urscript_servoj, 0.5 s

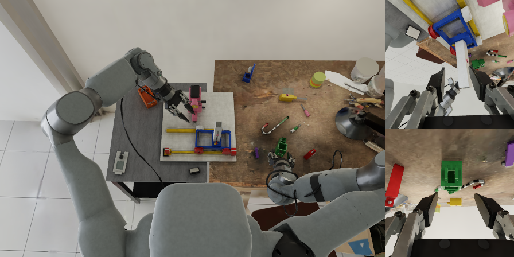R joints -121 -33 35 134 -66 -41 -55, 396 -347 82, 72 -22 -66, 30 96 0, 59. L joints -45 -67 106 -63 106 21 -74, 498 30 198, -37 -61 -70, 86 -51 0, 36. Camera -7 4 1229, 40 2 -91, 1 -100 -1
servoj([-2.1184, -0.5812, 0.6145, 2.3395, -1.1525, -0.7180, -0.9686]) # right
rq_move(105) # right
servoj([-0.7927, -1.1754, 1.8438, -1.0954, 1.8496, 0.3592, -1.2906]) # left
rq_move(164) # left

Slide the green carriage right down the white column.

servoj([-2.1572, -0.5333, 0.6346, 2.3182, -1.2061, -0.7137, -0.9857]) # right
rq_move(102) # right
rq_move(162) # left
